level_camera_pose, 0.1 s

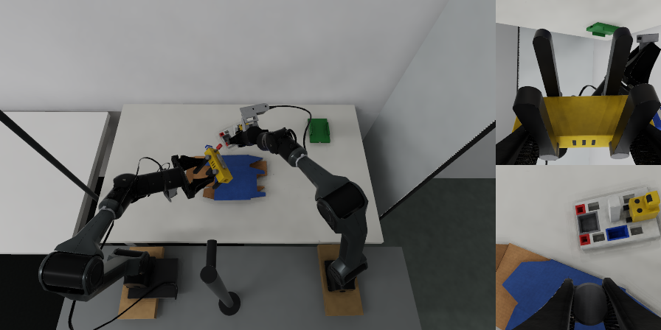R -22 872 580, -38 82 43, 89 21 40, 23. L -127 784 410, 86 31 41, -44 5 89, 68. Camera 1014, 0 88 48, 100 0 0
R495718395462582543589521540023 L468696352586531541456505589068

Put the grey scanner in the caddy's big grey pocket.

R491719401464579551588510546013 L468696352586531541456505589040
